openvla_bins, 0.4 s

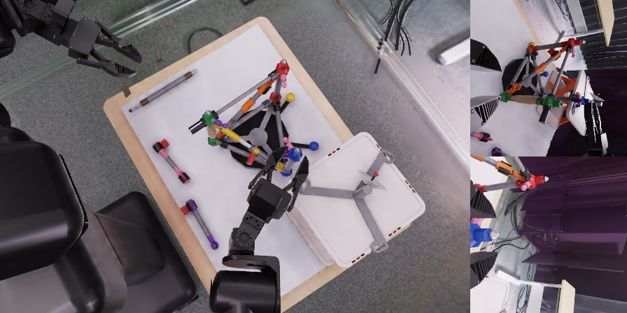R 130 1 865, 50 -74 44, 86 49 -15, 40. L -237 -214 914, 85 39 37, -32 92 -24, 30. Camera 1102, 0 -25 -97

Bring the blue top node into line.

132 122 132 128 128 128 110 128 128 128 128 128 128 81
